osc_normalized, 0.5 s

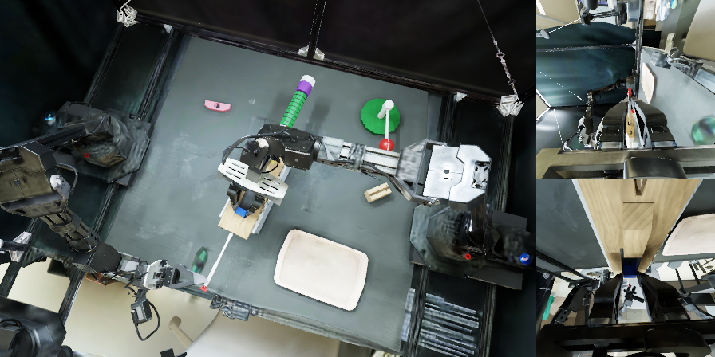R -91 53 144, -51 12 -85, -17 -98 -3, 23. L -267 95 116, 6 -100 0, 0 0 -100, 4. Camera -204 -40 936, 24 7 -97, 26 -97 0

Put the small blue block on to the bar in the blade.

[0.000, 0.000, 0.000, 0.000, 0.000, 0.000, 1.00, 0.055, -0.009, -0.001, 0.000, 0.000, 0.000, 1.00]
